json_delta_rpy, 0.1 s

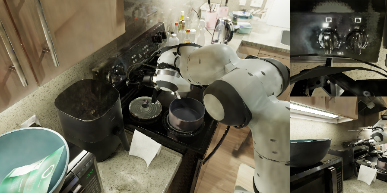R 755 -194 301, 96 16 -25, -17 99 -2, 88. Camera 110 444 923, 49 -59 -64, -77 -64 0

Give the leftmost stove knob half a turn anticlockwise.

{"arm": {"position": {"x": 0.1, "y": 0.0, "z": -0.3}, "rotation": {"roll": 0.0, "pitch": 0.1, "yaw": -0.2}}}
